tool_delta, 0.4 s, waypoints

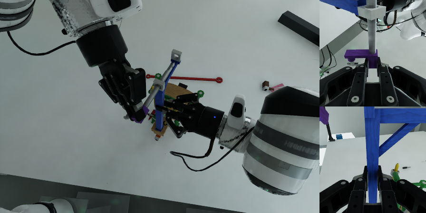R 9 429 219, -88 18 44, 45 -1 89, 17. L -44 319 143, 37 70 -61, 65 -67 -36, 18. Camera 756, 1 89 45, 100 -1 0

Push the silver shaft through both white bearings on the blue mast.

R500500500500500500484 L515502496500499499482
